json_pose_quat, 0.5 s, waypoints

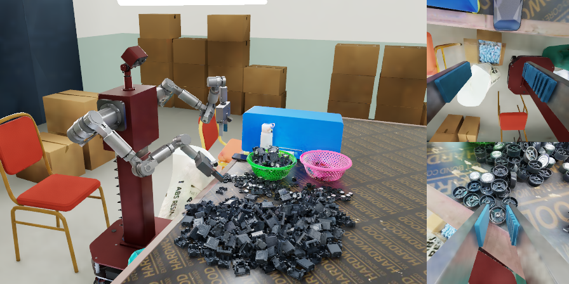R 465 63 18, 62 34 -71, 47 -88 -1, 23. L 367 396 154, 1 1 -100, 2 -100 -1, 74. Camera 1034 -1616 863, -32 88 -34, 94 34 0
{"right": {"position": [0.465, 0.063, 0.018], "rotation": [0.096, -0.897, -0.220, -0.371], "gripper": 0.023}, "left": {"position": [0.367, 0.396, 0.154], "rotation": [0.004, -1.000, -0.009, -0.004], "gripper": 0.074}}

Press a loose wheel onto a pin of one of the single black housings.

{"right": {"position": [0.471, 0.058, 0.061], "rotation": [0.221, -0.906, -0.103, -0.346], "gripper": 0.000}, "left": {"position": [0.410, 0.291, 0.145], "rotation": [-0.196, -0.971, 0.069, -0.121], "gripper": 0.036}}
